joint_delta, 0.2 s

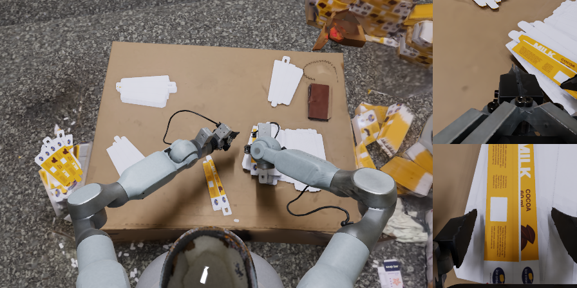R joints 14 54 -77 84 128 -19 51, 557 -179 53, 36 -6 -93, -1 -100 6, 71. L joints 11 -65 49 -71 -58 13 3, 607 -90 93, 51 -66 -55, -76 -64 7, 0. Camera 70 0 1389, 35 0 -94, 3 -100 1

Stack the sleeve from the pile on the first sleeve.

R502500501501501501500501 L509506482481496522483500
